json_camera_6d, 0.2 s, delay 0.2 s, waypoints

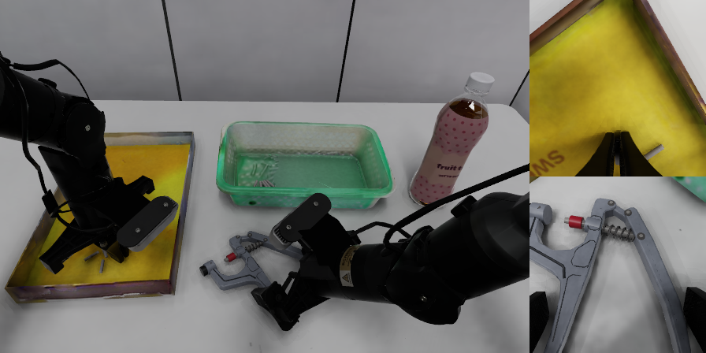R 30 129 491, -52 21 83, 67 -50 55, 98. L -207 106 507, -2 73 68, -51 58 -64, 3. Camera 445, 1 -73 -68
{"right": {"position": [0.030, 0.129, 0.491], "rotation": [-0.524, -0.843, -0.121, 0.672, -0.497, 0.549], "gripper": 0.098}, "left": {"position": [-0.207, 0.106, 0.507], "rotation": [0.861, 0.356, -0.364, -0.509, 0.579, -0.637], "gripper": 0.003}}

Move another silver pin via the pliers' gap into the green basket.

{"right": {"position": [0.029, 0.129, 0.491], "rotation": [-0.525, -0.842, -0.127, 0.669, -0.500, 0.550], "gripper": 0.099}, "left": {"position": [-0.200, 0.086, 0.488], "rotation": [0.923, 0.269, -0.275, -0.384, 0.620, -0.684], "gripper": 0.000}}
